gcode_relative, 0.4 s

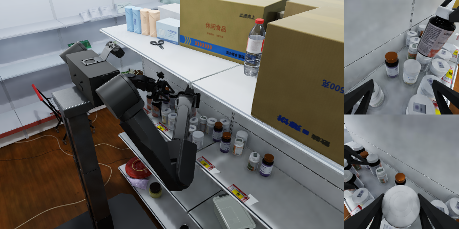R 423 -89 218, 68 60 -42, 66 -75 -1, 49. L 416 77 156, 56 -75 -35, -80 -60 2, 89. Camera -298 -921 870, 49 67 -56, 81 -59 0

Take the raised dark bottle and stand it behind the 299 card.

T1 G91 G1 X-22.1 Y37.9 Z-5.5 A-6.4 B6.4 C12.4 S7.8
T2 G91 G1 X-28.2 Y-35.4 Z-1.1 A-4.4 B-3.2 C-15.4 S90.2
